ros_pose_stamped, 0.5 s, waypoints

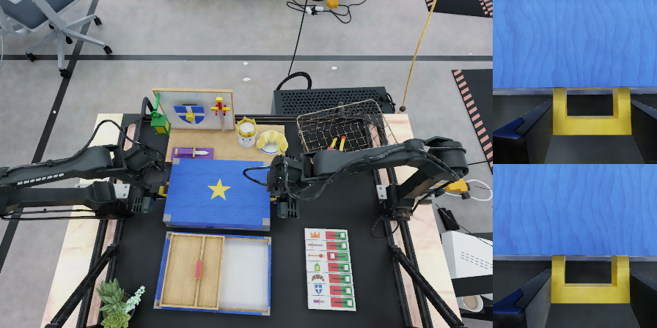R 30 -77 81, 2 42 -91, 100 -3 0, 50. L 43 281 82, -1 -42 -91, -100 4 -1, 50. Camera -248 13 910, 42 0 -91, 0 -100 0
right_pose: {position: {x: 0.0302, y: -0.0770, z: 0.0806}, orientation: {x: -0.702, y: -0.679, z: -0.155, w: 0.148}}
right_gripper: {position: 0.0503}
left_pose: {position: {x: 0.0433, y: 0.2811, z: 0.0823}, orientation: {x: 0.676, y: -0.704, z: 0.152, w: 0.155}}
left_gripper: {position: 0.0500}

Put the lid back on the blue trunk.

right_pose: {position: {x: 0.0052, y: -0.0777, z: 0.1759}, orientation: {x: -0.701, y: -0.679, z: -0.157, w: 0.151}}
right_gripper: {position: 0.0094}
left_pose: {position: {x: 0.0180, y: 0.2815, z: 0.1766}, orientation: {x: 0.675, y: -0.704, z: 0.154, w: 0.156}}
left_gripper: {position: 0.0082}
